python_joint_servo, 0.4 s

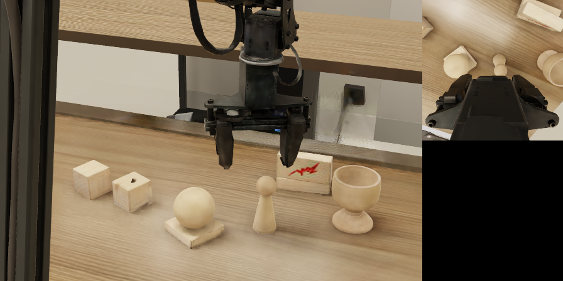R joints -6 15 5 1 71 -31, 344 -38 92, -2 1 -100, 41 -91 -1, 50. Camera -199 -175 382, 85 29 -45, 32 -95 0
arm.servo_j([-0.096, 0.258, 0.091, 0.024, 1.236, -0.539])
arm.gripper.move(0.050)

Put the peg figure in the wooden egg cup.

arm.servo_j([-0.121, 0.289, 0.077, 0.026, 1.217, -0.567])
arm.gripper.move(0.051)
